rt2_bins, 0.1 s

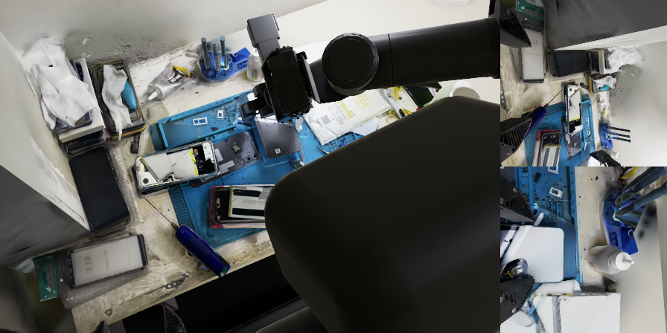R 456 -106 44, 34 -3 -94, -9 -100 0, 70. L 163 236 170, 85 -14 -50, -17 -99 0, 85. Camera 64 102 862, 33 -14 -93, -39 -92 0

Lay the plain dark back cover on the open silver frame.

0 127 132 129 128 129 137 105 128 128 128 128 128 128 54
